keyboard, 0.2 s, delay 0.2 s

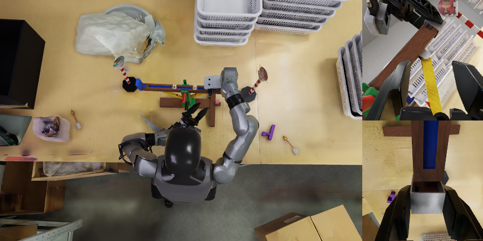R 184 1097 366, 8 100 1, 9 -2 100, 30. L 88 1145 309, 68 -38 62, 62 76 -21, 46. Camera 1340, 0 98 22, 100 0 0

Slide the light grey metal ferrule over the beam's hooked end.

R> a4 x2
